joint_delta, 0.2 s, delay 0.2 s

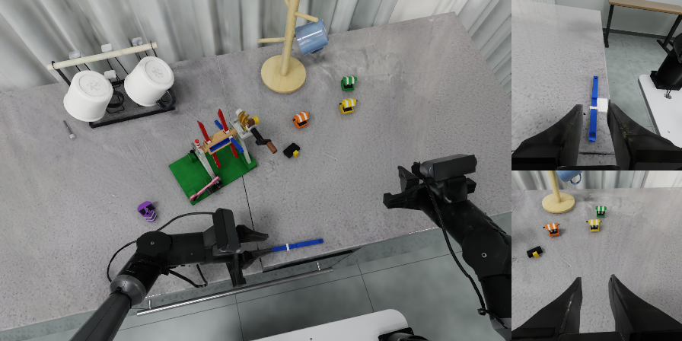R joints -18 62 -50 28 29 -31, 327 -337 177, 82 1 -57, 1 -100 0, 27. L joints -29 102 -57 91 -59 -64, 266 -37 71, -4 -91 -41, -99 -1 12, 24. Camera 141 -2 759, 39 -7 -92, -20 -98 -1

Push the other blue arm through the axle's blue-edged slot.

R500500500500500500501 L477514511499555552501
